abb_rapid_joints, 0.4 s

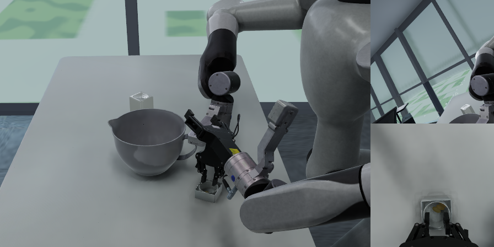R joints 74 32 -98 -111 107 53 -39, 323 20 52, 16 29 -94, 87 -49 0, 24. L joints -63 85 99 -111 -43 -55 -10, 355 155 308, 40 -89 22, -77 -46 -44, 68. Camera 437 1034 806, -4 -87 -50, -100 5 0
T_ROB_R: MoveAbsJ [74.2,31.6,-97.8,-110.8,106.8,53.0,-38.6], vmax, fine, tool0;
T_ROB_R: g_MoveTo 24.1;
T_ROB_L: MoveAbsJ [-62.5,84.7,99.2,-110.7,-42.8,-55.4,-10.3], vmax, fine, tool0;
T_ROB_L: g_MoveTo 68.2;

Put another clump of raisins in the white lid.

T_ROB_R: MoveAbsJ [85.2,38.6,-93.8,-117.1,115.2,57.0,-36.1], vmax, fine, tool0;
T_ROB_R: g_MoveTo 23.8;
T_ROB_L: g_MoveTo 69.4;
